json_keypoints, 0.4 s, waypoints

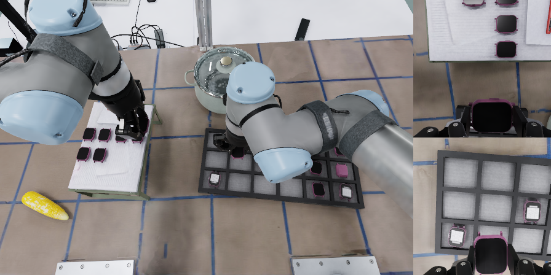R 409 -89 201, 0 0 -100, -3 -100 0, 38. L 445 159 317, 0 0 -100, 100 -8 0, 51. Camera 178 -25 813, 41 4 -91, -2 -100 -5
{"right": {"points": [408.5, -88.6, 321.2, 409.6, -60.1, 201.1, 407.7, -118.1, 201.4]}, "left": {"points": [445.2, 159.5, 436.8, 479.9, 156.4, 316.7, 409.5, 162.3, 316.9]}}

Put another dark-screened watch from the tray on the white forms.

{"right": {"points": [441.2, -2.2, 378.8, 442.1, 16.9, 258.7, 440.8, -22.4, 258.9]}, "left": {"points": [445.2, 159.5, 436.8, 464.4, 157.7, 316.7, 425.1, 161.0, 316.9]}}
